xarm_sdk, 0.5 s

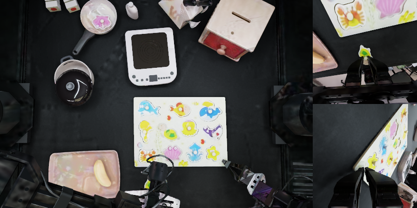R -153 -228 24, 39 63 -67, 36 57 74, 0. L -243 6 18, 1 1 -100, -16 -99 -1, 9. Camera -12 3 677, 7 -2 -100, 1 -100 2
right.set_servo_cartesian([-152.8, -228.5, 23.8, 132.4, -0.4, 148.1])
right.set_gripper_position(0)
left.set_servo_cartesian([-242.7, 5.6, 18.4, -179.4, -0.5, -9.4])
left.set_gripper_position(144)

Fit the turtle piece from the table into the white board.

right.set_servo_cartesian([-148.1, -233.4, 16.0, 133.8, 0.7, 147.4])
left.set_servo_cartesian([-187.7, -10.8, 58.1, -175.3, 1.8, -49.9])
left.set_gripper_position(0)
